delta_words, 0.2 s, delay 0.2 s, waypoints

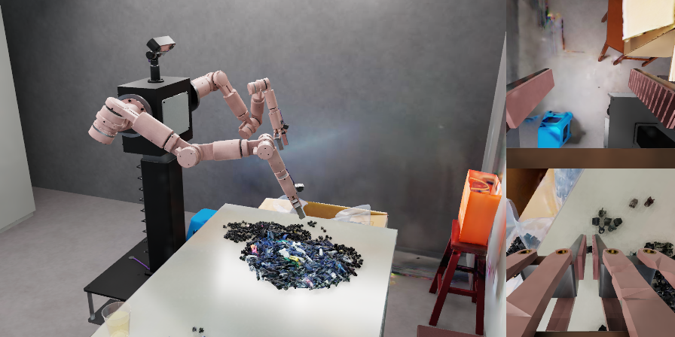R 183 783 1638, 42 90 8, 17 1 -98, 7. L 156 715 2264, 28 95 -11, -32 -2 -95, 81. Camera 821, 0 34 94, 100 0 0

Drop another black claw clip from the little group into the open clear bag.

R left 3 up 21 away 14 ccw 1 tipright 1 close 7
